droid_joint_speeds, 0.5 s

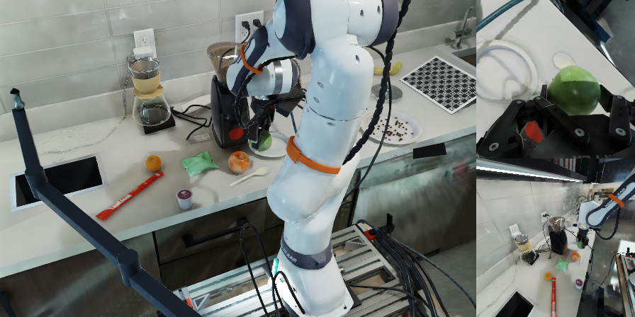R joints 26 -6 -39 -150 -1 144 -51, 416 -81 121, -1 6 -100, -63 78 5, 72. Camera -576 432 966, 71 -31 -64, -41 -91 0

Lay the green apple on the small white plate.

[-0.24, 0.51, 0.12, 0.38, 0.52, -0.02, -0.49, 0.45]
